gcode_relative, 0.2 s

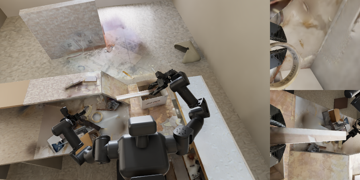R 447 -115 339, -8 70 -71, 99 11 0, 38. L 450 495 93, 70 -29 -65, 14 -84 52, 15. Camera -184 34 1356, 55 -3 -84, -9 -100 -3

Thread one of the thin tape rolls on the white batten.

T1 G91 G1 X0.0 Y0.0 Z0.0 A0.0 B0.0 C0.0 S0.0
T2 G91 G1 X-7.6 Y-43.5 Z22.8 A-8.4 B-0.8 C2.8 S0.0
